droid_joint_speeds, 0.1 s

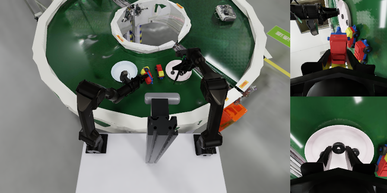R joints 11 124 -98 1 60 -2, 461 -206 50, 17 4 -98, -22 98 0, 27. L joints -27 111 -36 24 -60 -87, 380 28 107, 69 -69 -20, 0 28 -96, 31. Camera -191 30 936, 47 0 -88, 3 -100 1

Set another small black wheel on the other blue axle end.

[0.10, -0.30, 0.23, 0.30, -0.05, -0.44, 0.82, 0.00, 0.00, 0.00, 0.00, 0.00, 0.00, 0.83]
